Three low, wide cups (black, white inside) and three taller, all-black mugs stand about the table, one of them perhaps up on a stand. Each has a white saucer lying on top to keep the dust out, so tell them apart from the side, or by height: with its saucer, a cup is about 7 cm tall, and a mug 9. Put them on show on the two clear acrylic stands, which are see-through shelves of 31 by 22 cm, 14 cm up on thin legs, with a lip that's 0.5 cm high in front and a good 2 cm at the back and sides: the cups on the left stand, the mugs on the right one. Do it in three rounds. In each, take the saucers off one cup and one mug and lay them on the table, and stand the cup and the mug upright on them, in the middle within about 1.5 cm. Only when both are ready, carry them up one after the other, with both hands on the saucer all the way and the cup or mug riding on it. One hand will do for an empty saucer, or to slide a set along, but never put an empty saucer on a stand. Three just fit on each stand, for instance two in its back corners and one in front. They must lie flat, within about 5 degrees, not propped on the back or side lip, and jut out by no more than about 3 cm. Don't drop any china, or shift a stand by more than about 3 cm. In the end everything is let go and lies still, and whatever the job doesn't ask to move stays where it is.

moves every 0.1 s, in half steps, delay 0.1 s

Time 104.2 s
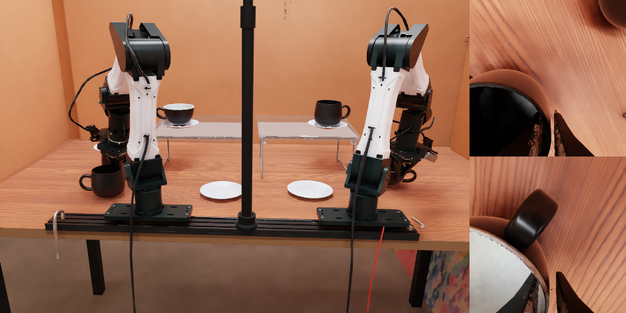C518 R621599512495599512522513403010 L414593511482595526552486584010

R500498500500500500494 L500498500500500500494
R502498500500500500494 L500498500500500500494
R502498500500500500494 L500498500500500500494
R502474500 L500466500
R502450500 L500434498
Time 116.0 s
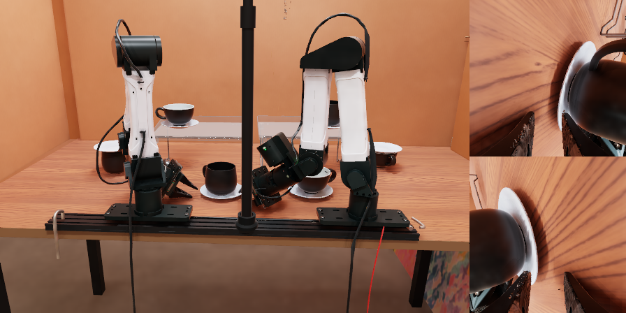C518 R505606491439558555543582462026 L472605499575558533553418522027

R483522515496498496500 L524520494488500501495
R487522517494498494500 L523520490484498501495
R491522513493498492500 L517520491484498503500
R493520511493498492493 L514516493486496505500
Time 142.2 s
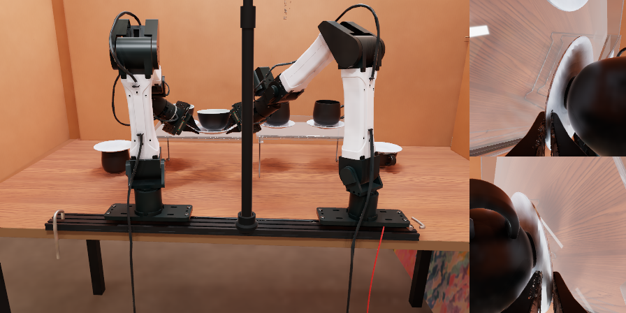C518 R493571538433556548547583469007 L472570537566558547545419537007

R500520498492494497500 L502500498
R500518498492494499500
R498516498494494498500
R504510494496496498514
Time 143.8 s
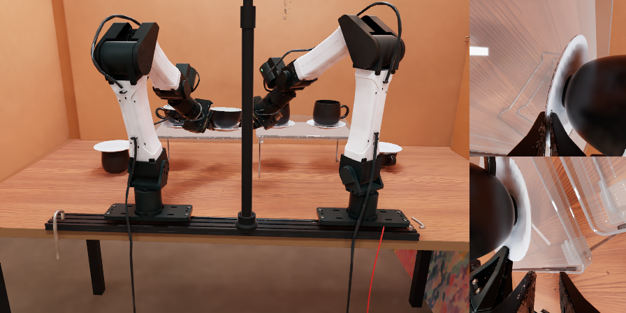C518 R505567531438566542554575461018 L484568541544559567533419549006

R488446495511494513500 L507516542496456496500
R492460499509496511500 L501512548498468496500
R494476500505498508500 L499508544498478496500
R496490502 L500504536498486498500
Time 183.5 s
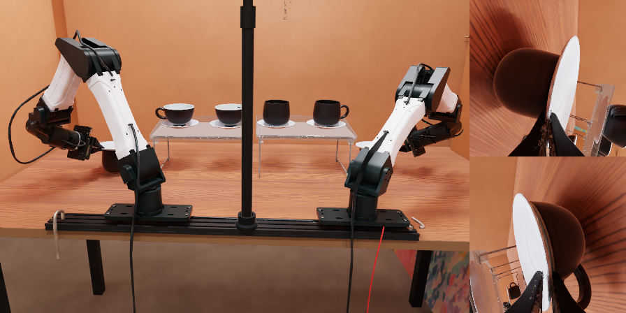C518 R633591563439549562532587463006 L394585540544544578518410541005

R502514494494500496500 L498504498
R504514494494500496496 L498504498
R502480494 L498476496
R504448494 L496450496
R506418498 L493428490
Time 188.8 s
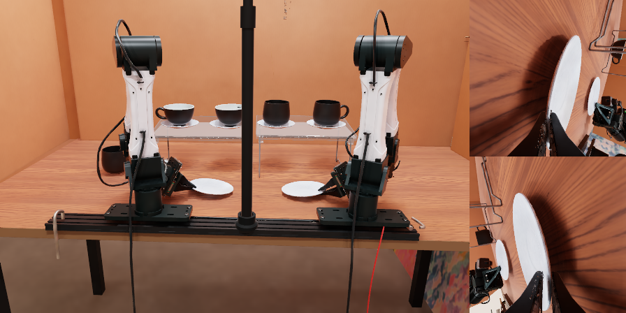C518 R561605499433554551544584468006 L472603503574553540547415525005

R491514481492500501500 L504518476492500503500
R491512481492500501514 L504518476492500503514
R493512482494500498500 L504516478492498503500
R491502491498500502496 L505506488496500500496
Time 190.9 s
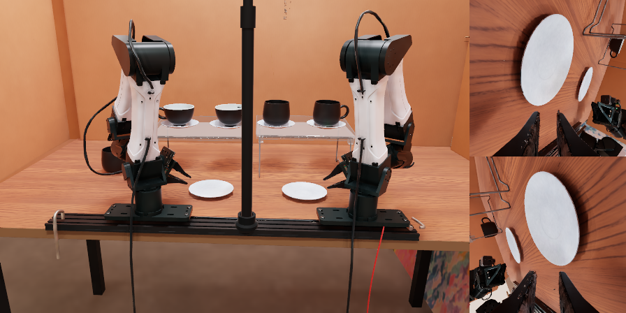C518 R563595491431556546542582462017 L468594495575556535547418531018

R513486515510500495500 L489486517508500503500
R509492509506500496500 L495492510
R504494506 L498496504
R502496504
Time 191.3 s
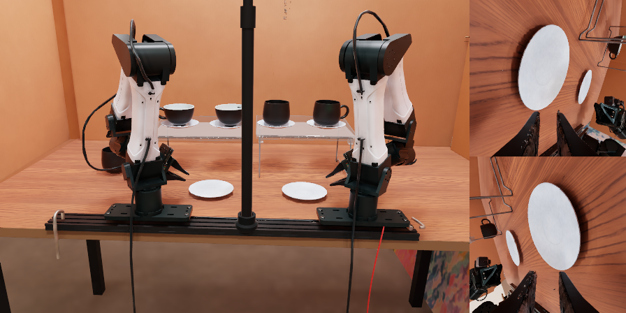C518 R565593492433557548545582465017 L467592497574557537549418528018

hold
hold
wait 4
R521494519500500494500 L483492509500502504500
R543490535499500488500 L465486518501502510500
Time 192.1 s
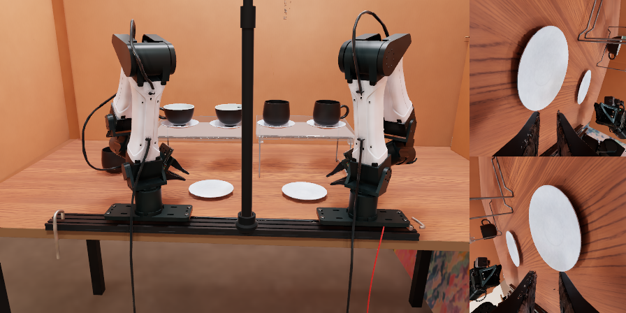C518 R565593493433557548545582466017 L466591497574556538549417528018

R557490546495498482500 L450484528505506516500
R557498542491498481500 L446490524503508520500
R557502540488496477506 L443496520502510522505
R557506540488496475506 L443498520500510524505
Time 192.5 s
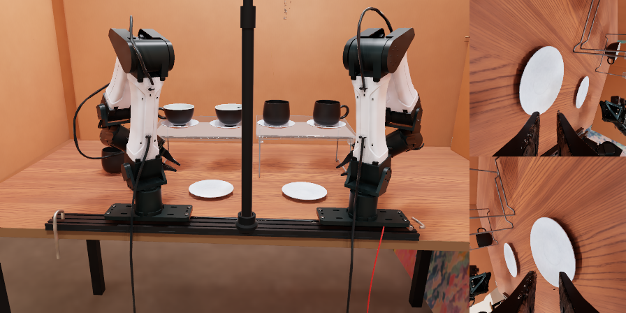C518 R575589501439561550552579468019 L459586502571559539553419526019

R561506542488496475505 L443500520500510524500
R561508542486496475500 L443500520498510524500
R561508544488496473500 L445502520498510522500
R559508544488496473500 L443502520496510522500
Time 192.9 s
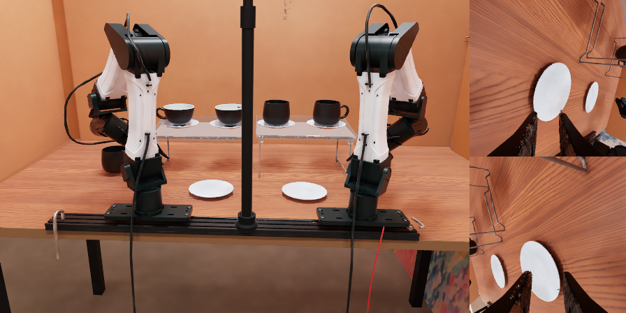C518 R585587510446570548563571467025 L450583508565565539562425522022

R561508544488496475505 L443502520496510522506
R561506546486496475505 L443502522496510524506
R559508548486496475505 L445504522496510524505
R557508546486496477500 L446504524494510522500
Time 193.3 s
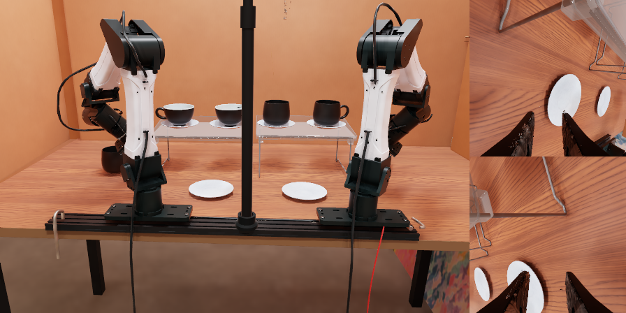C518 R596585519456577546573561468030 L441580513559571538571432518028

R555510544487498479500 L446504524494508522500
R555510546487498479500 L446504526494508522500
R553510548487496479500 L448504528494508522500
R554510550487496481500 L448506530494508522500
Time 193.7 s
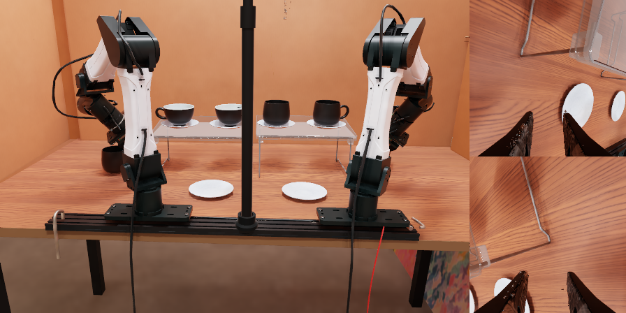C518 R606583528464582544579552468031 L432578519552577537578440515029

R554510550487496481506 L450506532492508523506
R554512552489496481506 L452506533492510523506
R554512552489496481500 L452506535492510523506
R552514555489496481500 L456508537492510523500
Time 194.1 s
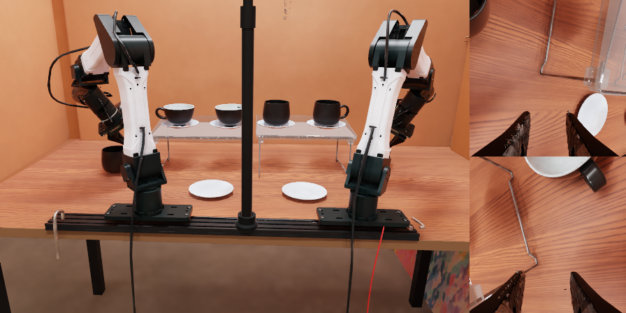C518 R616581538471586542584544468037 L423575526544582536585449513035

R552516555487496481500 L461508539492510525500
R550518557487494481500 L461510541492510525500
R550520557489494479500 L461512543492512525500
R550522559489494479500 L461514545490512525500
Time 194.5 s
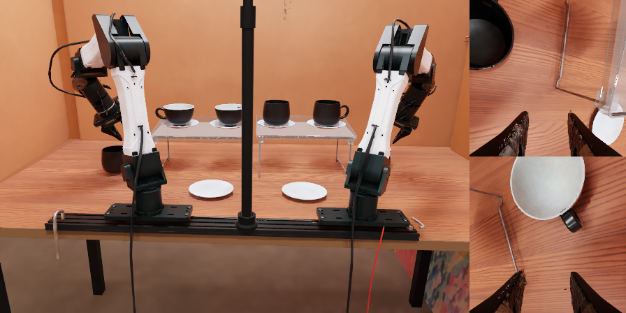C518 R625579548478589539587536467037 L416573533536586536591459508037

R533524536489494485500 L476518528489508519500
R530528534489494485500 L480522525491508519500
R528530532487494485500 L480524525491508519500
R529530538489494485500 L478524530491508521500
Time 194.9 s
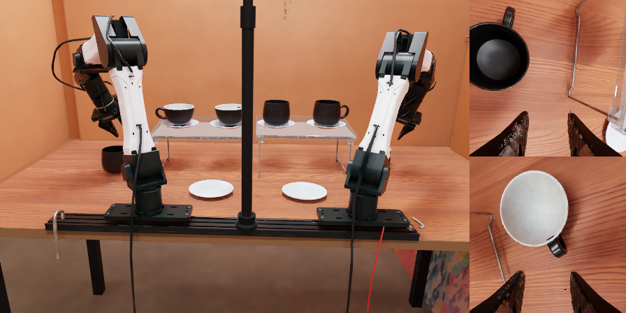C518 R631578555484591538590529468037 L412572539529590534594467505037

R518532525489496489500 L484524523491506517500
R513536519489496489500 L485528519493506517500
R511538517489496489500 L485530519493506517500
R509540519489494489500 L487532519493506515500
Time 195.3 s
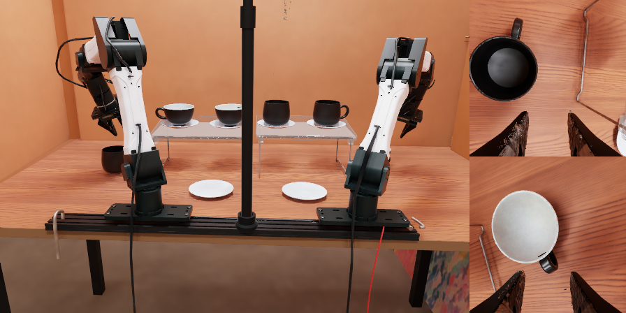C518 R635578560488592537592524468037 L410573542524592532596474503037

R507542516489494491500 L489532519493506515500
R507540514489494491500 L489530517495506514500
R507538514489496491500 L489530517495506514500
R507538514489496491500 L491530515495506512500
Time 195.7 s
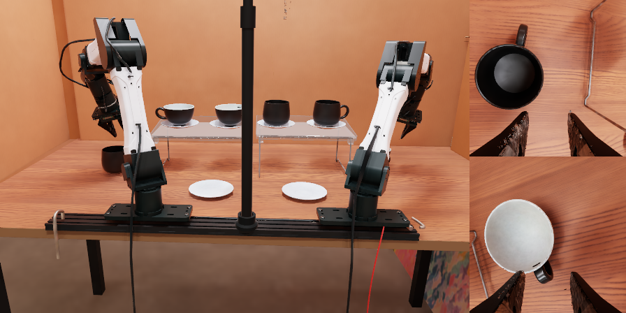C518 R637580563491593536593521469037 L409574544520593532598479501037

R503538512487496491500 L493530513493504511500
R500538506487496493500 L495528510493504509500
R500534504490496495500 L495526508493502509500
R498532502492496497500 L495522508494502506500
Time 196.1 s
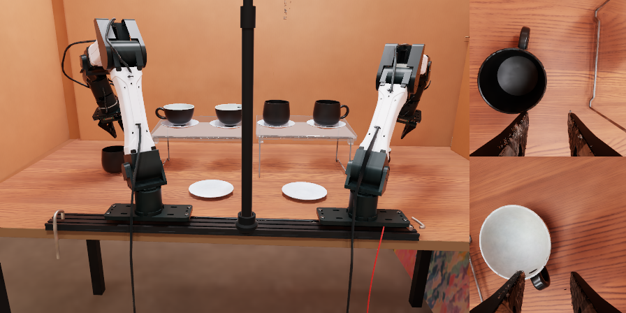C518 R638581564494594535594518469037 L409575545518593531598481499037

R498532502492496497500 L495520508494502506500
R498532500492496497500 L497520508496502506500
R498532500492496497500 L496522506494502506500
R498528500492498497500 L498520502494502504500
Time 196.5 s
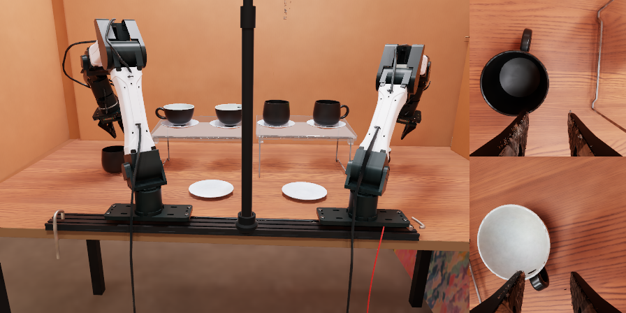C518 R638582564494594534594517470037 L408576546517594531599483499037

R498520500 L498514500
R500508500 L498506500
hold
hold
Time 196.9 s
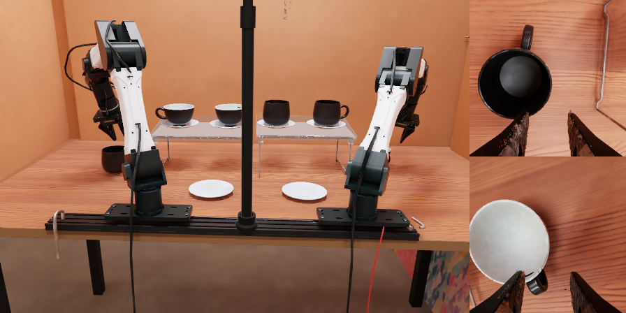C518 R637585564495595531594515470037 L408578546515595528599484499037

hold
hold
R501518512 L507518512
R500536522 L510536523
R497534518 L513536515
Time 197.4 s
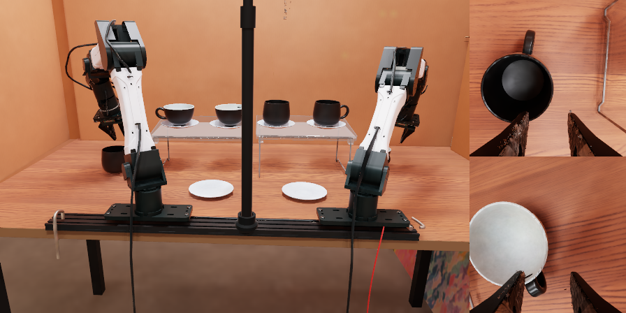C518 R638586565495595531594514470037 L408579548514594530599486497037

R495538514 L514544505494498494500
R499530516 L512544501494494494500
R501528516 L514550501494494494500
R497526508 L515544491491494493500
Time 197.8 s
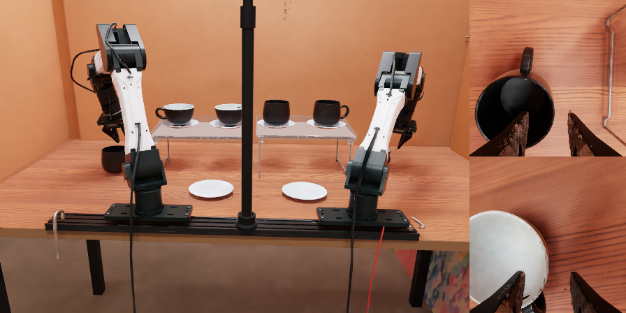C518 R638592568495595531595514472037 L409583553513594532599487495037

R496524506 L513542487489494493500
R499518508 L511538487492494495500
R499518508 L511538489492494495500
R496524506 L513540487492496495500
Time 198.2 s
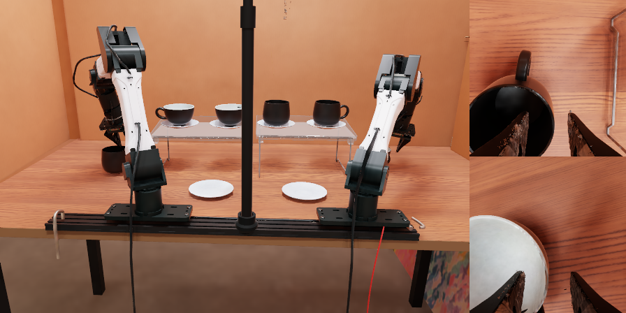C518 R638595569495595531595514472037 L409586554514594532599487496037

R496524506 L513538487492496495500
R496522504 L513538485492494495500
R496520502 L511536485492494495500
R496516500 L511532483492494495500
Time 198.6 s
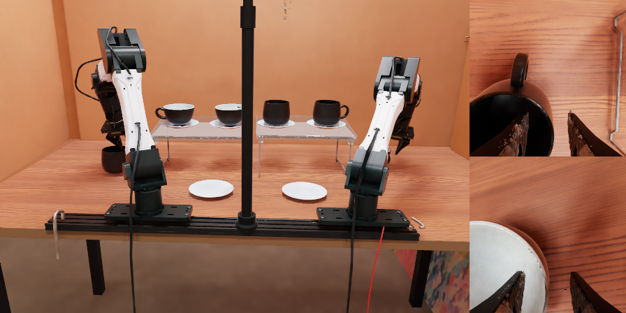C518 R638597570495595531595514472037 L410589555514594532599487495037

R496514498 L509526481492494495500
R496512498 L509522481492496495500
R496512496 L509522481492496495500
R496512496 L509522481492496495500
R496512496 L509520481492496495500
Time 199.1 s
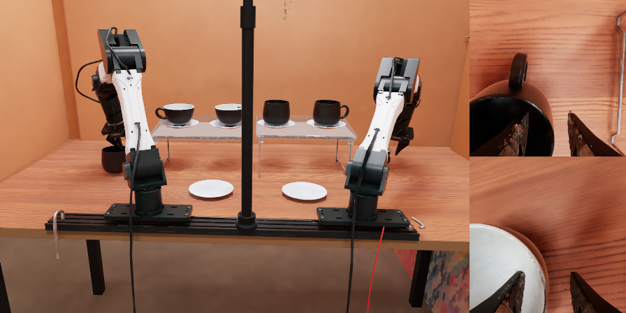C518 R638598571496595532595514472037 L410591555514594531599487496037

R496510498 L507516485494496494500
R496510496 L505510490496496496500
R496506496 L504506494
R498504496 L502502496
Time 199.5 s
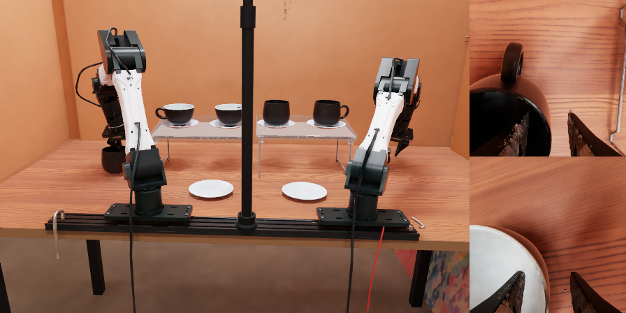C518 R637599571495595531594514471037 L411593553515595529599485498037

R498504496
hold
hold
hold
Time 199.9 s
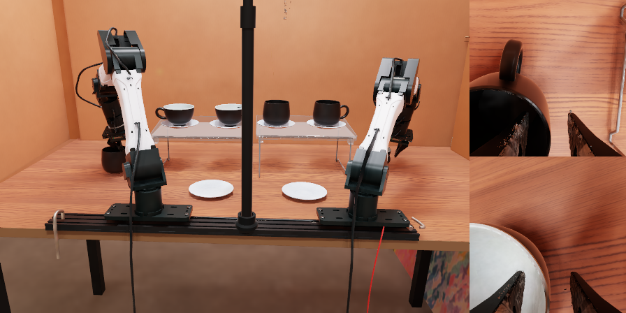C518 R637600570495595531594515470037 L411593553515595529599485498037

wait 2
R500496502
R500496502
R500496502
R500496502502498500463 L500498500500500500463
R500496502502498500463 L500498500500500500463
R500496502502500500488 L500498500500500500487
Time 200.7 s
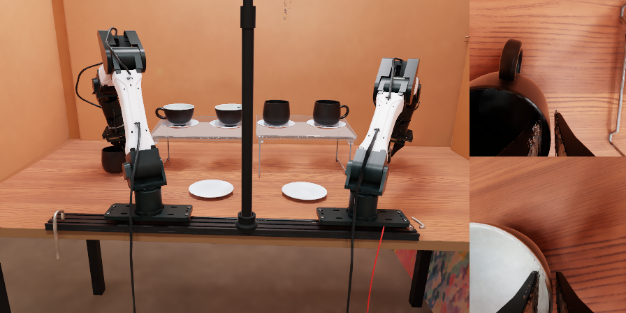C518 R637600570494595531594515470011 L411593553515595529599484498011

R502498500500500500493 L500498500500500500494
R502498498500500500493 L500498500500500500494
R502498500500500498493 L500498500500500500494
R502466500 L500472500
R502434500 L498444502
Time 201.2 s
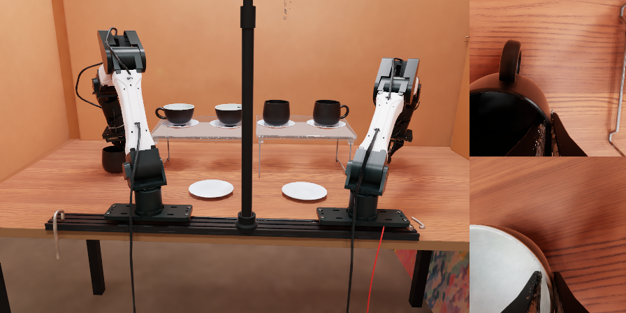C518 R637600570494595531594515470009 L411593553516595528599484499007

R502406494 L499430492
R506386504512500495493 L493420492513496509494
R504402502514498497493 L490420503519496513494
R501388492516500495493 L493418492519496513494
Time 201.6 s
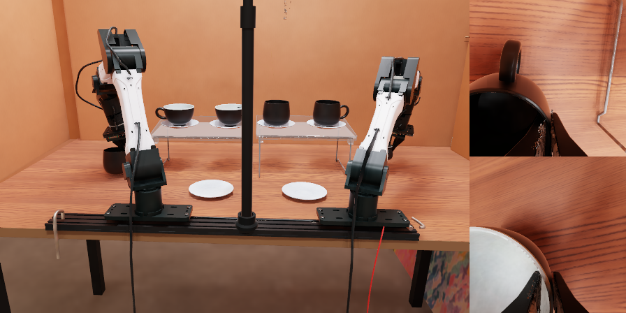C518 R635595566492597523594515469008 L414591548519596521598481500007

R497370482520500495493 L499428480515496511494
R492352470520500495493 L504440470511494509494
R487348461520500495493 L504442466509494509494
R485360453518500497493 L502440464511492509494
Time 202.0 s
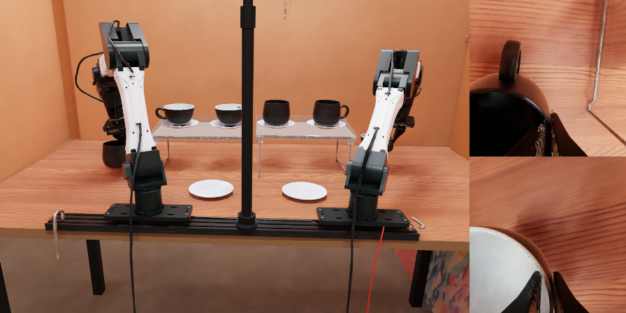C518 R633584563493597525594515469008 L416585543517596523598482501007

R485384451514500501493 L500442468511494509494
R482394449512500501493 L503442460511492511494
R478396449512500501493 L507444453511492511494
R472394446514500501493 L510444445511492511494
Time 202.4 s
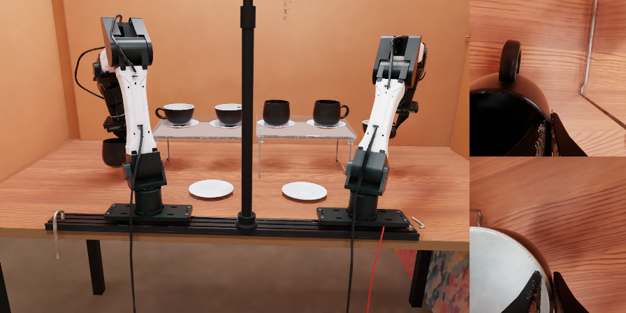C518 R631572555493596525594515468008 L419581536515596523599484503007

R470390446516502501493 L512446445511492511494
R466392442516502501493 L514452445511492511494
R464400440514502503493 L518456447509492509494
R458410439514504503493 L522460448509494509494
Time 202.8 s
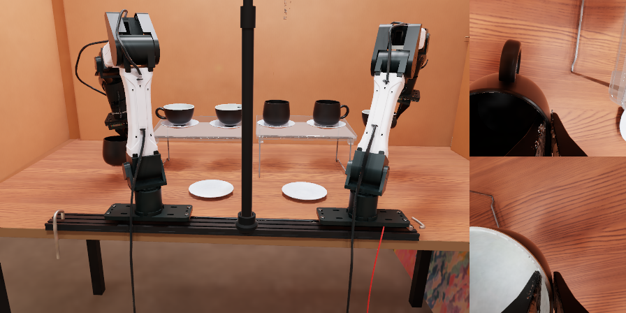C518 R626561546493596526593515468008 L423577525513596524599485506007

R456416439514504503493 L527464450509494509494
R450424437512506503493 L531466452509496509494
R444428438512506503493 L535470453509496509494
R438438438512508503493 L541472459509498509494
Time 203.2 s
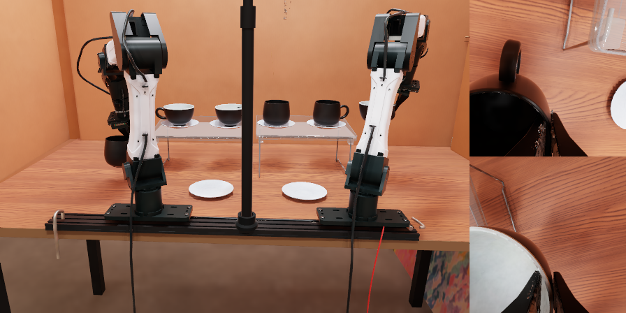C518 R620553537494596527593516467008 L429574515511596524599487509007

R434446438510508503493 L543476459509498507494
R426458443510508503493 L546478465509500507494
R424468445510508503493 L548480467509500507494
R424480447508510503493 L552482470508500505494
